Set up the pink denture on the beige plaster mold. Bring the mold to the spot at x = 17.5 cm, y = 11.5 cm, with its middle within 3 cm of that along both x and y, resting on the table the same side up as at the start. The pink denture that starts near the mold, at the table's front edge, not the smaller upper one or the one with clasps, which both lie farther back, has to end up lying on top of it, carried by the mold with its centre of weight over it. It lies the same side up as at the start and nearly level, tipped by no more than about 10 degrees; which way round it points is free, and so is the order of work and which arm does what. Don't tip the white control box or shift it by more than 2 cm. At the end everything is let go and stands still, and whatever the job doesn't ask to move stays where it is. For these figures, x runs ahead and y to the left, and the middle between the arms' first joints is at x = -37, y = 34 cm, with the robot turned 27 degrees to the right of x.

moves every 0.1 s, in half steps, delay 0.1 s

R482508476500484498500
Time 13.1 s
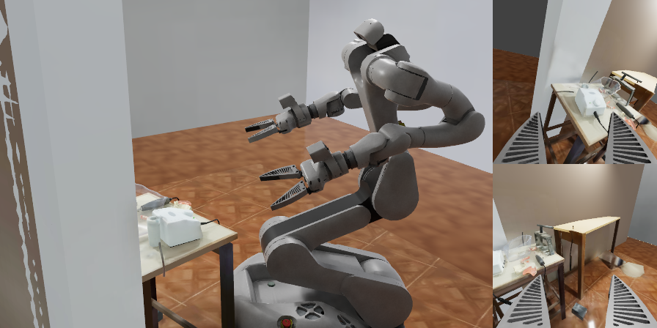C520 R500664762406534492492500600118e663628756 L514668630407536491478469592119e674627663

R465518452503468494500
R469512465502478496500
R466508462502478498494
R461516450502468496494
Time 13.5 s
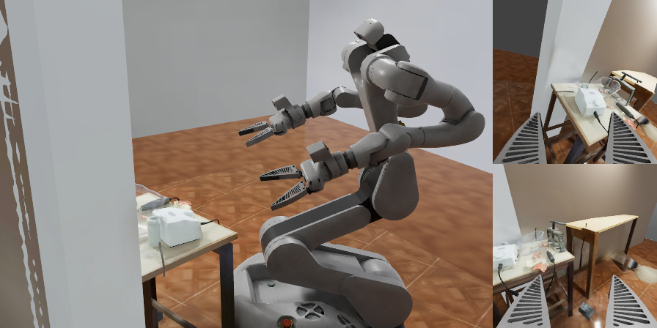C520 R495667754410538477475499597116e655639764 L514668630407536491478469592119e674627663

R469510467502476496500
R467508465502476496500
R461516452500468496500
R469508469502478498500
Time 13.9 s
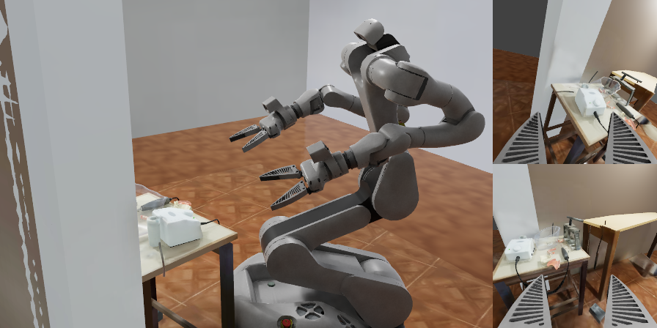C520 R488671745418541459455499589113e641651774 L514668630407536491478469592119e674627663

R467506469502478498494e422530560
R461516452503468494494
R469512471504476496500
R465506470504476498500
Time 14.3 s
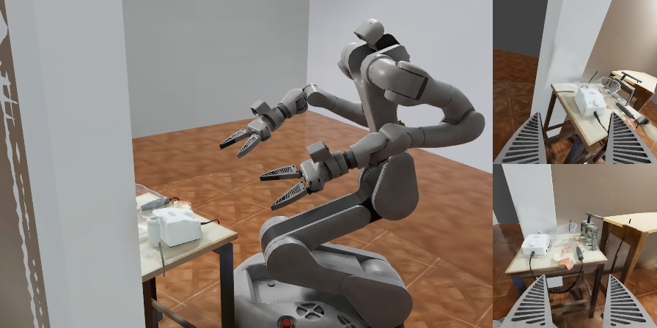C520 R482673738427544447441499581107e624657786 L514668630407536491478469592119e674627663

R463516452503468494500
R469510469502478496500
R465506470504480496492
R463516452507472493492
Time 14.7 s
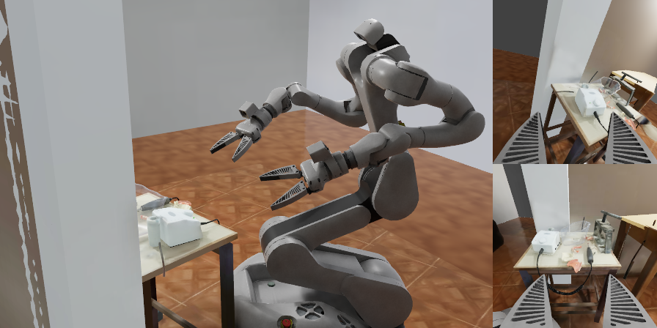C520 R477676730439547436428500569103e607658794 L514668630407536491478469592119e674627663

R465508468508480497500
R461504472514486497500
R460516456519484490500
R455506465519486492500
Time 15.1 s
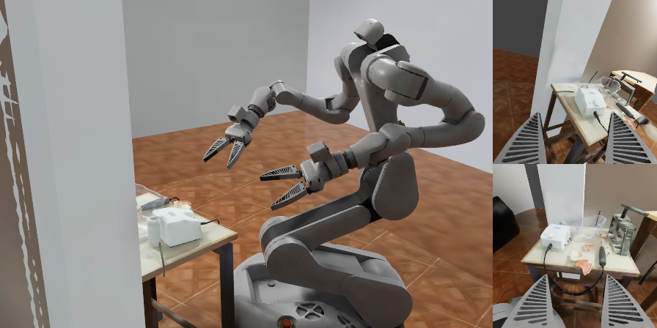C520 R471681720452556433418500558099e587656798 L514668630407536491478469592119e674627663

R447498466519488496491
R448508457521484492491
R449500469519488494500
R439492472519488496500
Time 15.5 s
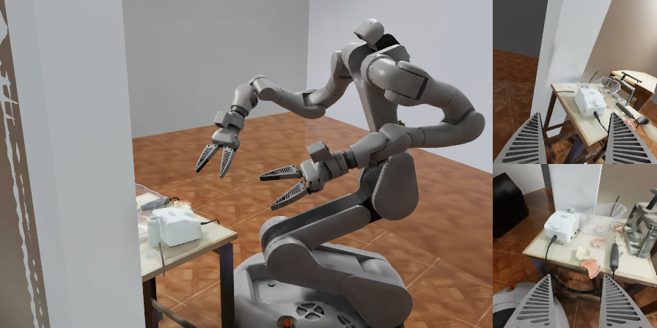C520 R464684712463568436413498548090e564651797 L514668630407536491478469592119e674627663

R444504458521484494500
R443492468518488498500
R441490464519488496492
R448506455521486492492
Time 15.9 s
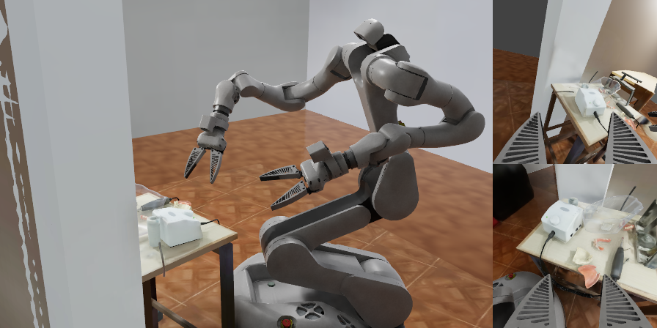C520 R457690703476579444407498538086e544642791 L514668630407536491478469592119e674627663

R448492463515488495500
R455492465512488497500
R469506469515488495500
R475504469513490495500
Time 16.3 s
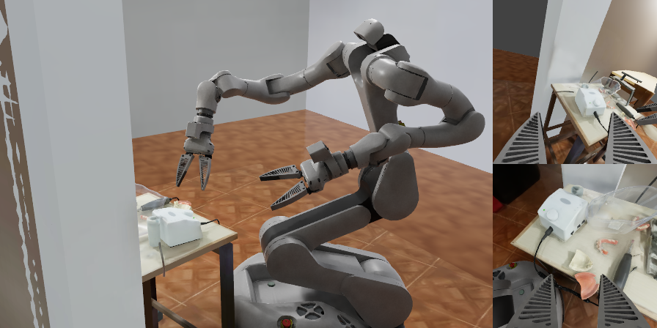C520 R451693697485586452404500529082e530633781 L514668630407536491478469592119e674627663

R476500475510492497500
R482500482506494499500
R487500485504496500500e481476486
R493506489e487482493
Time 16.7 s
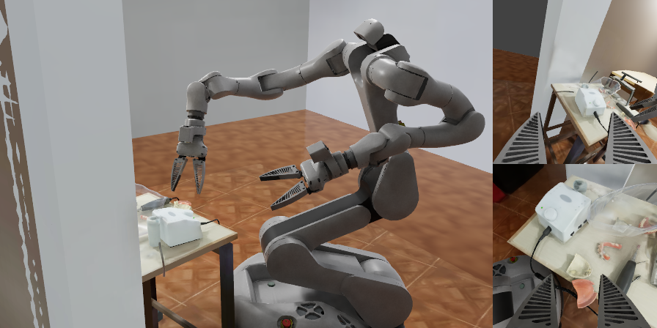C520 R448695693489589456403500525082e525628774 L514668630407536491478469592119e674627663

R491502491502498500500
R493506491
R497508490502498498500
R497510492
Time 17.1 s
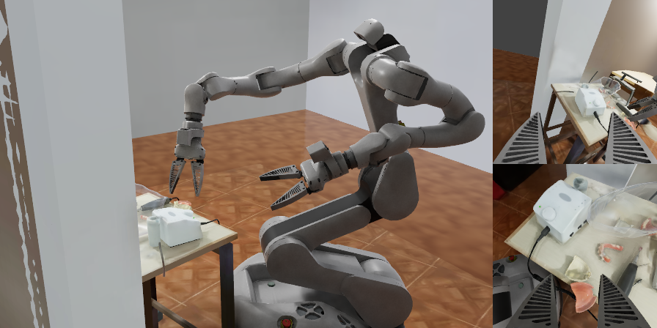C520 R447696692490590457403500524082e523626772 L514668630407536491478469592119e674627663

R497506494
R498504498
hold
hold
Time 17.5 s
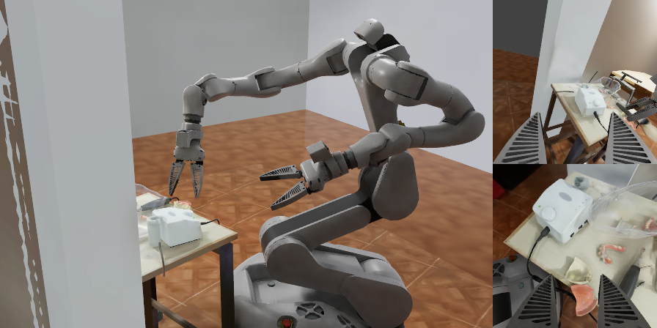C520 R446697691490590457403500523082e523627771 L514668630407536491478469592119e674627663

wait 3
R500520498
R501540494
R503546490
R501540486
R499528486
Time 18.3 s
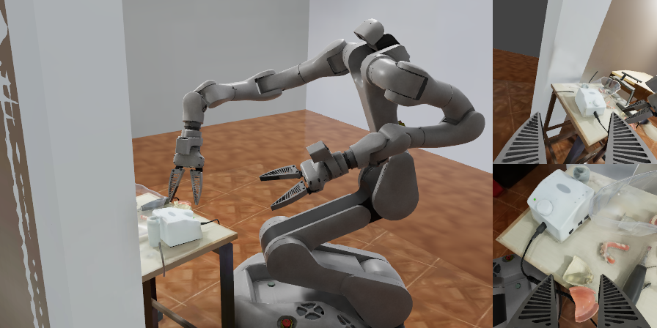C520 R446704689490590457403500524082e524629769 L514668630407536491478469592119e674627663

R501522488
R501516492
R500512496
R500506498500498500495
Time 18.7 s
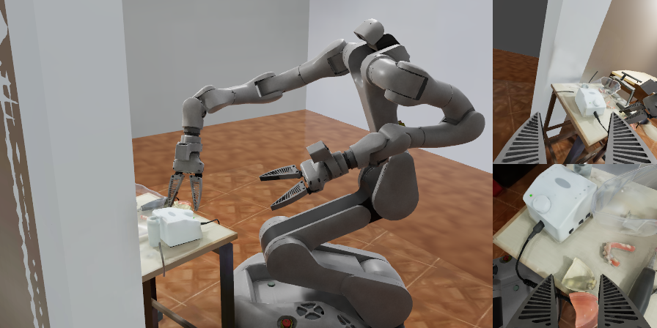C520 R446707687490590457403500523082e524630766 L514668630407536491478469592119e674627663

R502502500500498500495
R502500500500500500490
R502500500500500500490
R500500500500500500490
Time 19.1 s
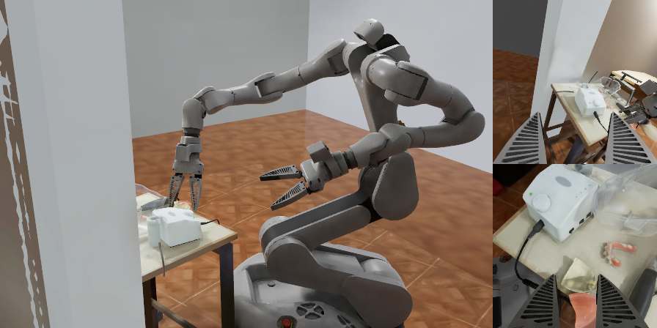C520 R446707687490590457403500523068e524630766 L514668630407536491478469592119e674627663

R500500500500500498490
R502500500500500498490
R502498500500500500490
R502500500500500500495
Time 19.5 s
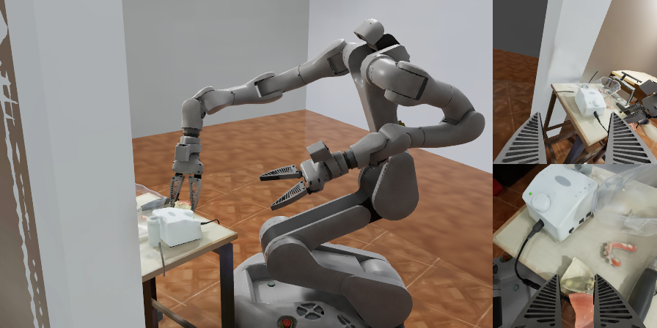C520 R446707687490590457403500523062e524630766 L514668630407536491478469592119e674627663

R500500500500500500495
R500476500500500500495
R500450500500500500505
R500458500
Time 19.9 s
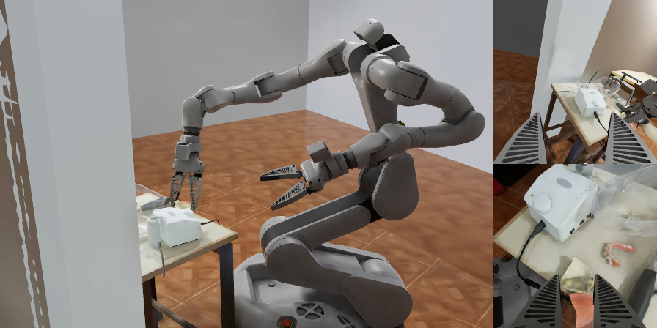C520 R446704687491590458403500522062e524629766 L514668630407536491478469592119e674627663

R498480500
R500494498
R502494498
R502496498
R502496498
R502496498
R502496498
R502496498
R502496496
R500496498
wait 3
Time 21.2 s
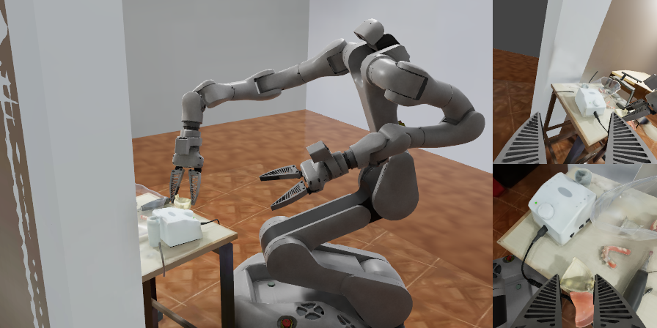C520 R446701688490590457403500522062e524629766 L514668630407536491478469592119e674627663

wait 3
R507500491500516500500
R516500482500532500500
R531510475500536498500
R535516473500536496500
R537516472500536496500
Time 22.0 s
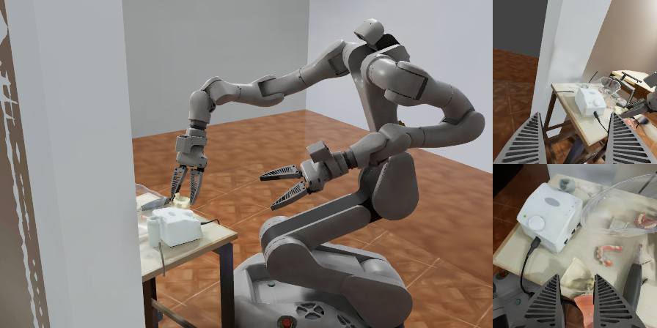C520 R448700683480589460411501546062e525632764 L514668630407536491478469592119e674627663

R526508479502536500500
R507498495504530502500e487478509
R508508501506528501500e496494500
R504514502504524500500
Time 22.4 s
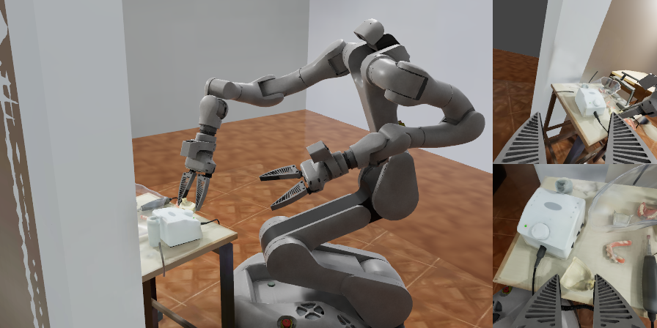C520 R452702680475590464420501559062e525632763 L514668630407536491478469592119e674627663

R502514500502514502500
R510520499e501500508
R508518499e492488519
R489508505
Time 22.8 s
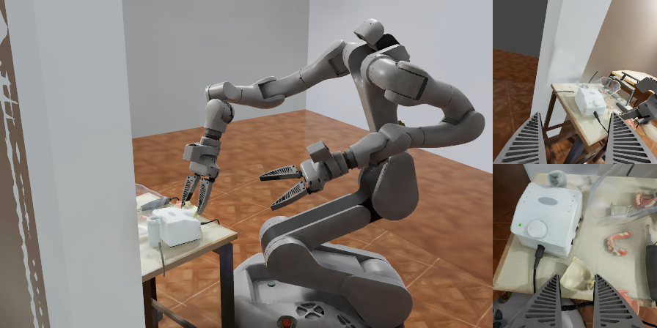C520 R454705679473590466423501564062e526633763 L514668630407536491478469592119e674627663

R487504507
R495510506
R496514504e490480517
R498512504e486476521
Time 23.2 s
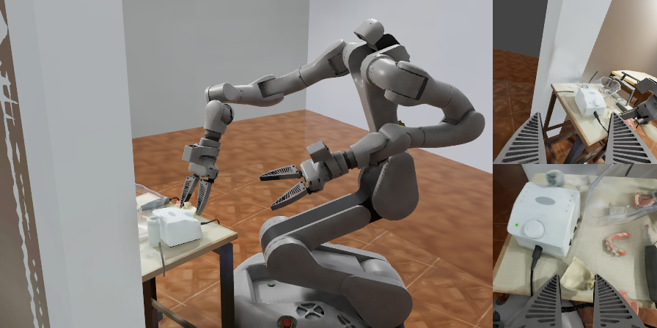C520 R454707679474590466423502563062e525631765 L514668630407536491478469592119e674627663

R481494508
R487496507
R498502504
R500504502
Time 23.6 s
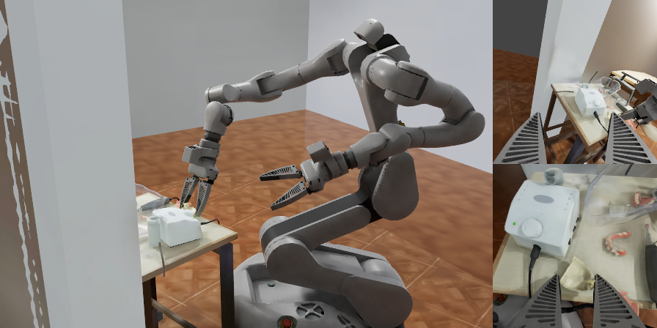C520 R452706680472590466423500564062e524629767 L514668630407536491478469592119e674627663

R500504502
R500504502
R500504502
R500504502
R500504502
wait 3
R500502500500500500517
R500500500500500500517
R500500500500500500512
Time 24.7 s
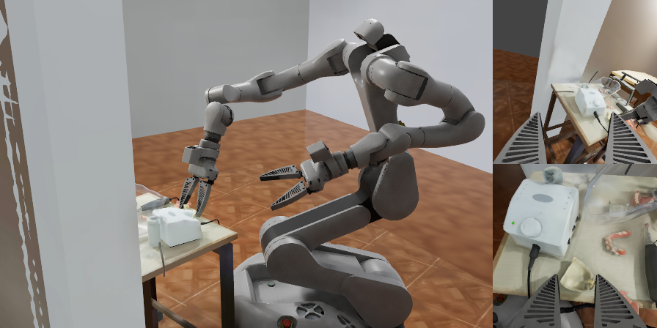C520 R452707680472590466423500564076e524629767 L514668630407536491478469592119e674627663

hold
hold
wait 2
R509474511
R516446520
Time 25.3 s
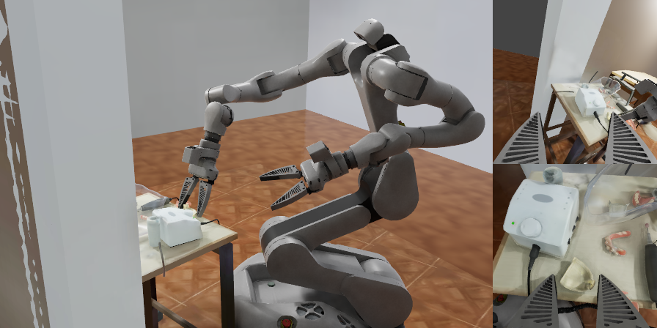C520 R453705680472590466423500564077e524628768 L514668630407536491478469592119e674627663

R510442535502500498500
R505452551e484456541
R488470559504500496500e483450545
R468482559506502499500
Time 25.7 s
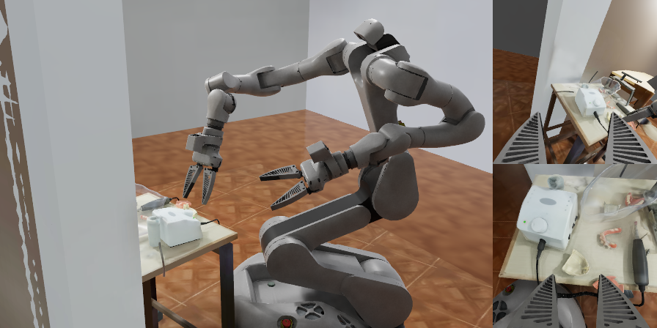C520 R455697688475591467423502564077e522624774 L514668630407536491478469592119e674627663

R469492549
R485500533e492468523
R489504529502500498506e492466523
R480492520500500500506
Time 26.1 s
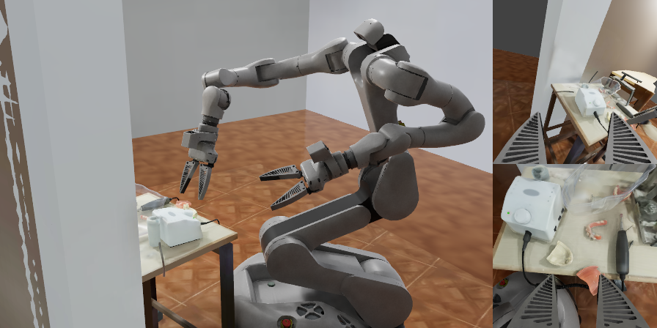C520 R452698696476592470423501564079e521618778 L514668630407536491478469592119e674627663

R480496520
R488502519502500500500
R492502515e493470513
R493502513e493466513
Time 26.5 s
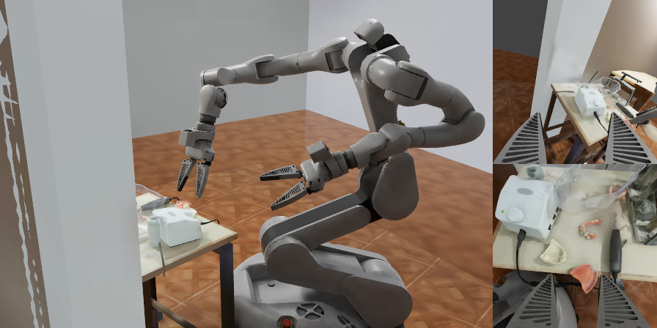C520 R451699700477593471423501564081e520615781 L514668630407536491478469592119e674627663

R483488508
R487492507500502500500
R493500511
R495500508e495478506
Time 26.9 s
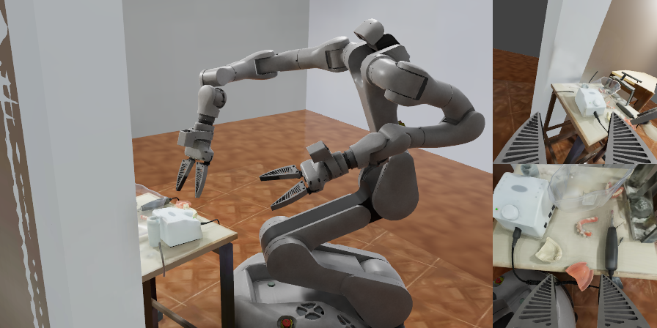C520 R448698701476593471424501565081e519611782 L514668630407536491478469592119e674627663

R500500504e495478506
R490488497
R494492497
hold
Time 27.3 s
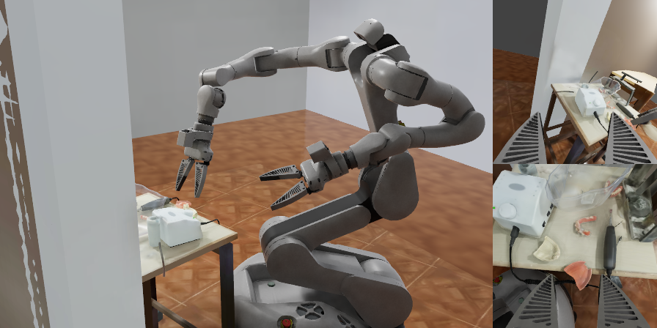C520 R448699702476593471424500565081e519610783 L514668630407536491478469592119e674627663

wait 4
R497518494
R493538487
R491544485
R493540485
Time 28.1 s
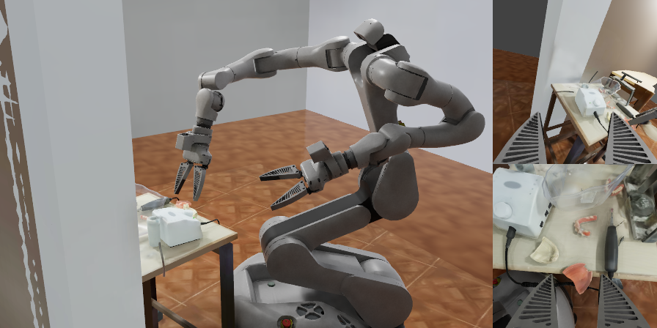C520 R447703700476593471424500565081e519611781 L514668630407536491478469592119e674627663

R495532489
R497526494
R496518496
R498512498
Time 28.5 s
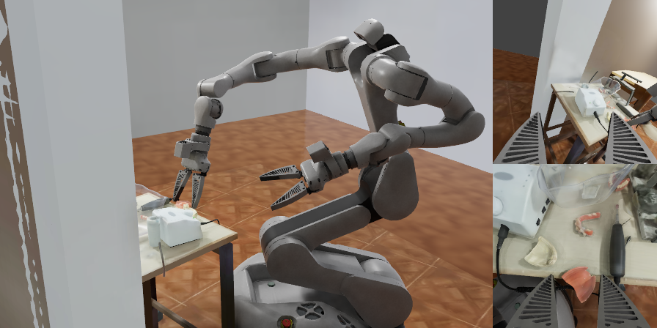C520 R446708699476593471424501565081e519613778 L514668630407536491478469592119e674627663

R500508498502498500495e498494498
R500506500502498500495e498492500
R494494495500500502492
R496496498498500500492
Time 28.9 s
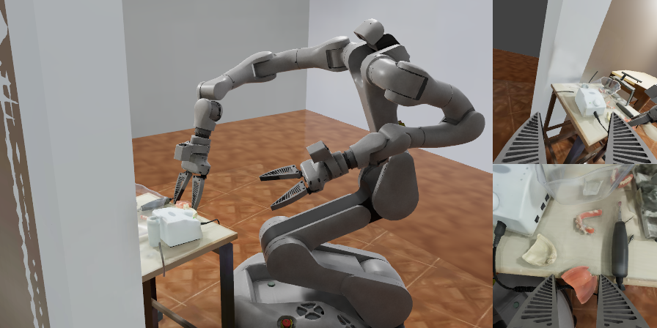C520 R446709699476593472423500564075e518613778 L514668630407536491478469592119e674627663

R500498500500500500492
R498498502500500502492
R498500502500500502492
R500500498500500500492
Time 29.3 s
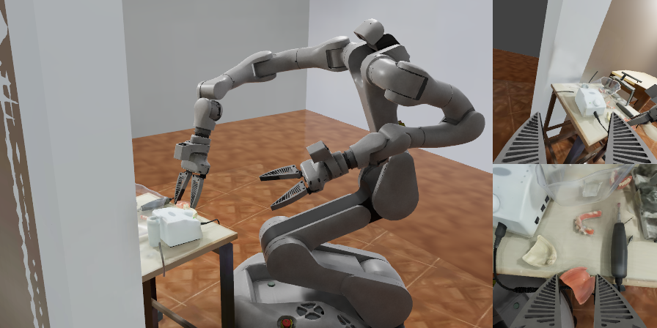C520 R446709699476593471423500564062e518612778 L514668630407536491478469592119e674627663

R500500498500500500492
R500500500500500500492
R500500500500500500495
R500500500500500500495
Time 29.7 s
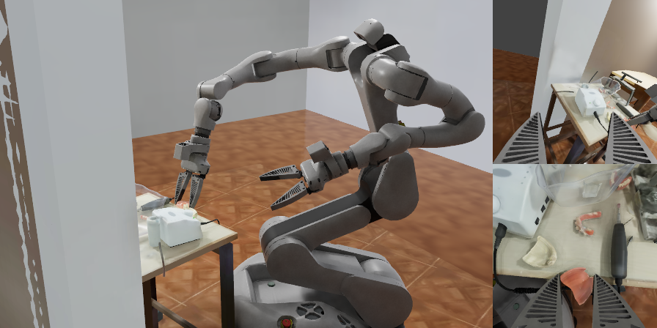C520 R445709698476593471423500564058e518612778 L514668630407536491478469592119e674627663

R502474500500500500506
R502448500
R496432500
R496432502
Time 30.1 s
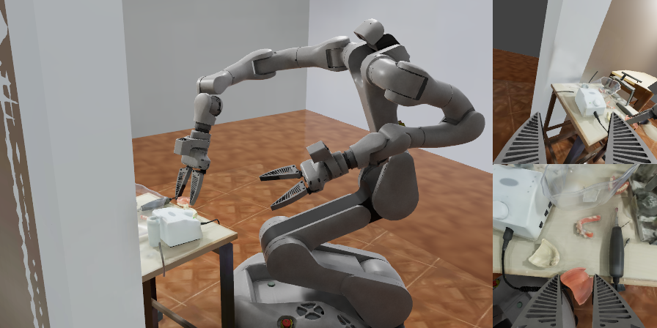C520 R446702698477593471424501565058e518610779 L514668630407536491478469592119e674627663

R498456502
R498482500
hold
hold
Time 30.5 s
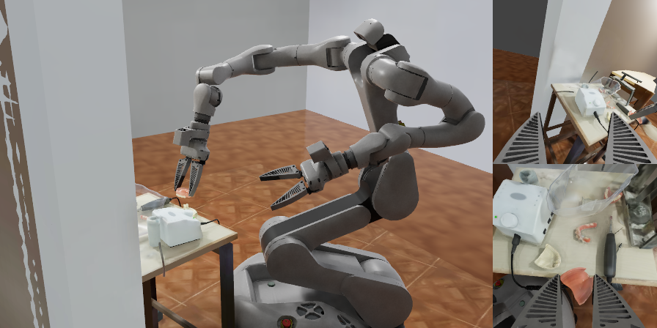C520 R446696699476593471424501565058e517606778 L514668630407536491478469592119e674627663

hold
R509498471500492500500
R518498442500484500500
R513500447502484500500
R513500449502484500500
R513500449502486502500
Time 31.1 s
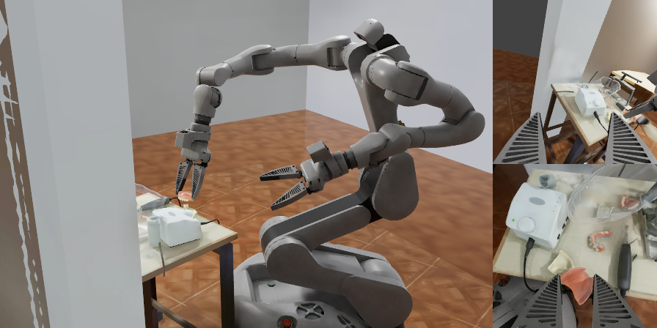C520 R449696688480593469417501556058e515606773 L514668630407536491478469592119e674627663

R513500451500486502500
R507502469500490500500e494484481
R502506476500494500500e496486483
R499502474500494502500
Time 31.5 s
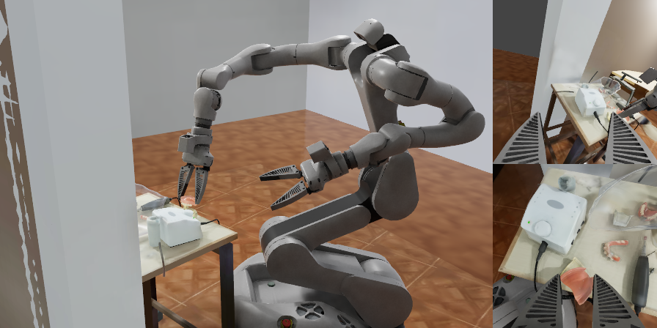C520 R451697681482593468413501550058e514604768 L514668630407536491478469592119e674627663

R502506476500494502500
R502508482
R501512490
R500516498
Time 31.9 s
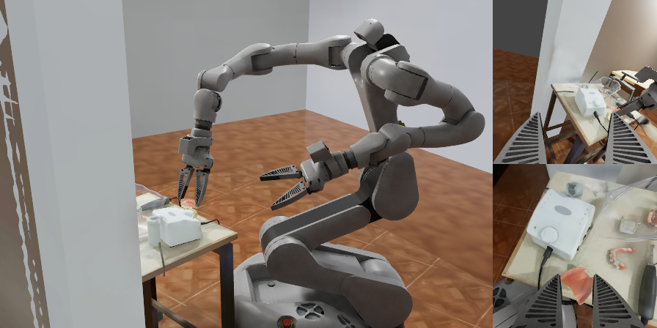C520 R452697677482593467412500548058e514604765 L514668630407536491478469592119e674627663

R498518504
R496514504
R498514502
R500514502
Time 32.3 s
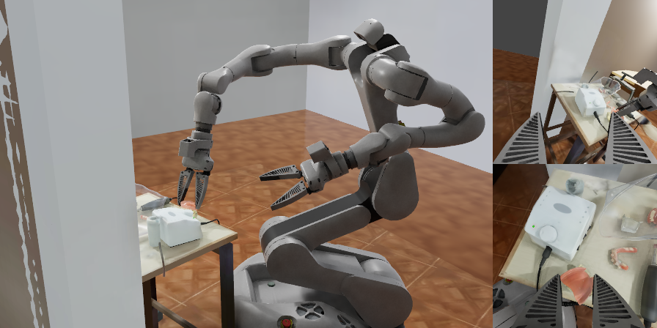C520 R452699677482593467412500548058e514605765 L514668630407536491478469592119e674627663

R500514502e500496500
R500508502
R496498500
hold
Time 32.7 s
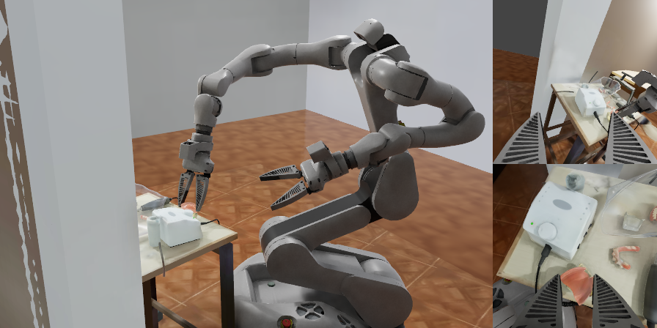C520 R452701677482593467412500548058e514604765 L514668630407536491478469592119e674627663

hold
hold
R498502500500498500518
R500502500500498500518
R498500502500500500512
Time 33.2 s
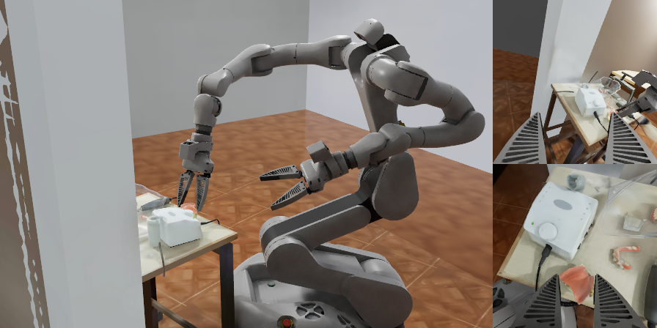C520 R452701677483593467412500547072e514604765 L514668630407536491478469592119e674627663

hold
hold
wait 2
R501482508
R507462515
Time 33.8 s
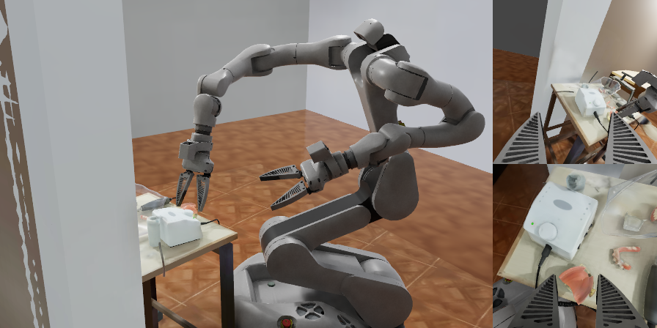C520 R452700678483593467412500547074e514603766 L514668630407536491478469592119e674627663

R512440519500500500505
R512430523500500500505
R511424527500500502508
R513420529500500502507
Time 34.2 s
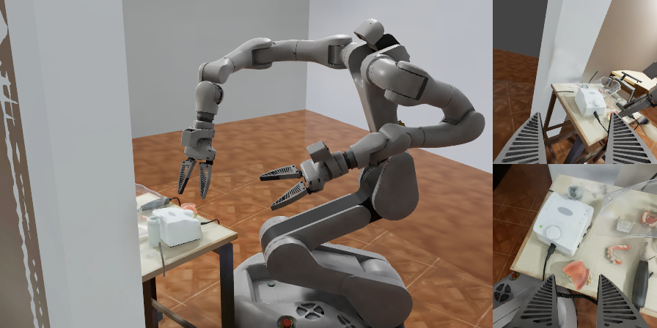C520 R455688681483593467412501547079e514598771 L514668630407536491478469592119e674627663

R508450519
R501482508
hold
hold
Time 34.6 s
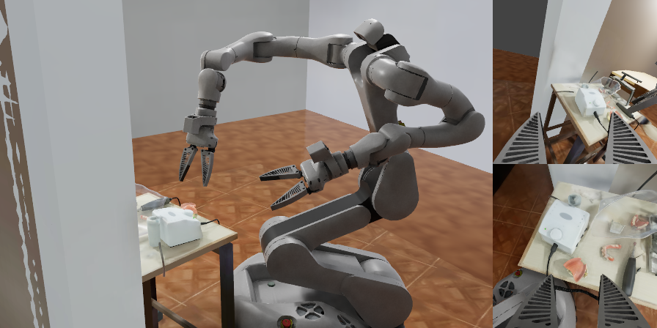C520 R455682684482593467412500548082e514594774 L514668630407536491478469592119e674627663

hold
hold
hold
hold
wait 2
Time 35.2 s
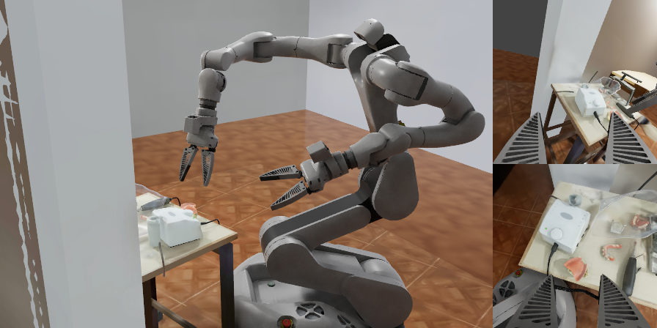C520 R456681684482593467412500547082e514594775 L514668630407536491478469592119e674627663

hold
hold
hold
hold
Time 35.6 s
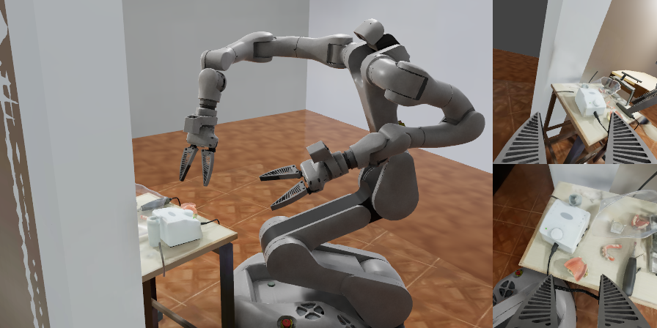C520 R456681684482593467412500547082e514594775 L514668630407536491478469592119e674627663

hold
